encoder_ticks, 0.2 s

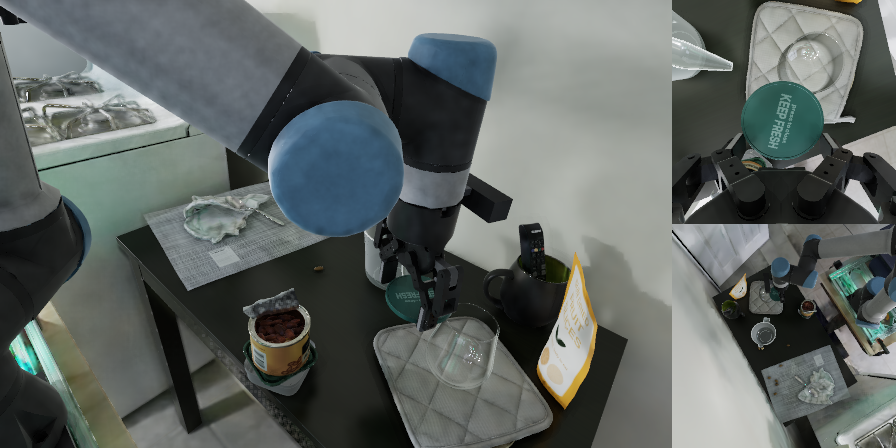R joints -225 -84 117 -123 -90 -24, 429 -239 164, 0 0 -100, -36 -93 0, 82. Camera 100 -421 503, 61 58 -54, 71 -71 5
-510,1097,3382,643,1023,1780,82

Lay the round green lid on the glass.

-557,1104,3360,655,1023,1733,73
